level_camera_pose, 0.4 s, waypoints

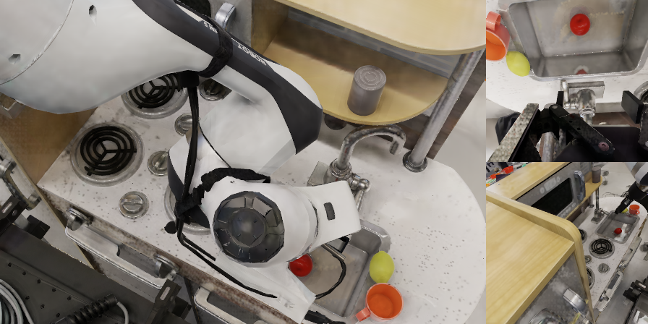R 102 785 342, 27 88 40, -83 1 55, 74. Camera 906, 0 87 49, 100 0 0
R526696336527588540417501555074

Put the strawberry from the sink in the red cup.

R525712331517595527415500552074
